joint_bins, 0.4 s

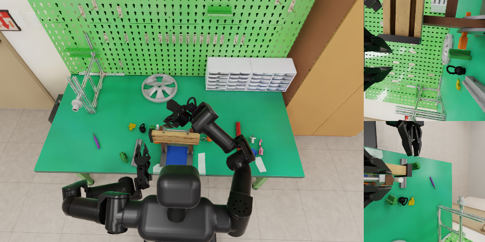R joints -66 -15 50 -93 -21 64 60, 514 91 355, 5 74 -67, 100 -5 2, 23. L joints -21 66 -75 -132 -139 23 -79, 415 229 261, 99 16 -6, -17 98 -11, 28. Camera -151 -29 1428, 54 2 -84, 4 -100 0

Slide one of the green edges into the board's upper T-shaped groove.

128 128 128 128 128 128 128 56 126 136 136 115 186 126 114 81
